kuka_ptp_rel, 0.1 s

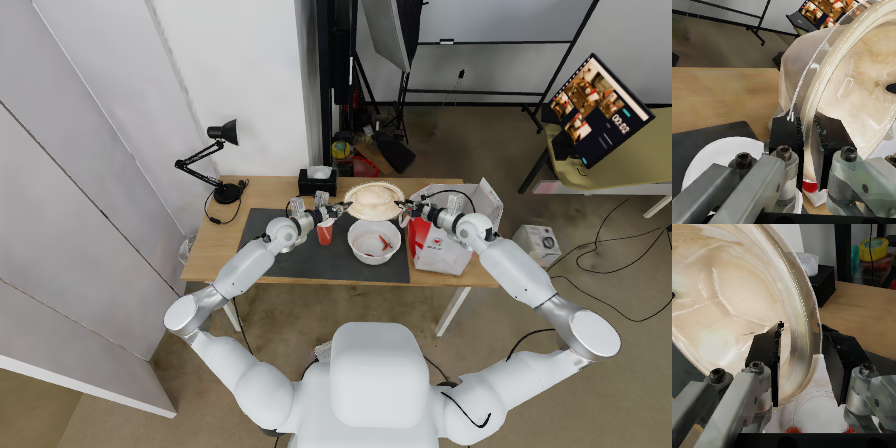R joints 57 27 -79 97 117 -28 -1, 652 -147 380, 72 60 -36, 55 -80 -25, 27. L joints -19 -37 37 -98 -113 26 -8, 648 33 372, 64 -73 -23, -61 -67 43, 10. Camera -107 64 1179, 63 2 -78, 2 -100 0

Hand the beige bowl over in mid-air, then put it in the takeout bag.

R: PTP_REL {A1 0.10, A2 0.32, A3 -0.42, A4 -0.16, A5 0.13, A6 0.33, A7 -0.06}
R: GRIP(23.2)
L: GRIP(6.2)
